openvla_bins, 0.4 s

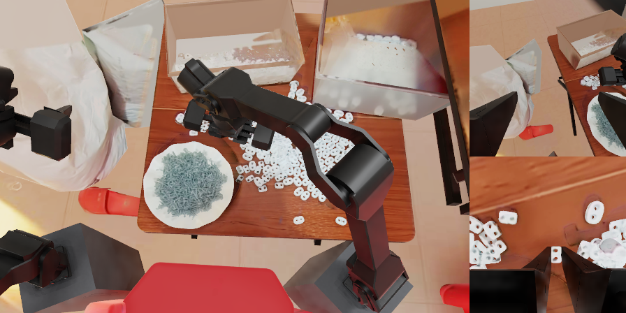R -7 -52 834, 5 18 98, 96 27 -10, 8. L -293 -81 555, 21 -45 87, 95 30 -8, 86. Camera 774, 1 -35 -94

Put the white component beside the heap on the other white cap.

128 125 119 126 128 128 12 128 128 128 128 128 128 255
